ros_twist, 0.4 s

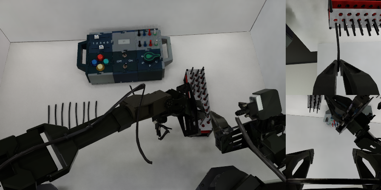R 168 -247 385, 79 22 -57, -23 97 6, 71. L 226 -236 219, 3 -65 -76, 100 -2 7, 3. Camera -31 -39 931, 43 -2 -90, -9 -100 -2

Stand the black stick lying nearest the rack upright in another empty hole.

right_twist: {linear: {x: 0.000, y: 0.000, z: 0.000}, angular: {x: 0.00, y: 0.00, z: 0.00}}
right_gripper: {position: 0.071}
left_twist: {linear: {x: -0.001, y: -0.014, z: -0.012}, angular: {x: -0.01, y: 0.05, z: 0.02}}
left_gripper: {position: 0.000}
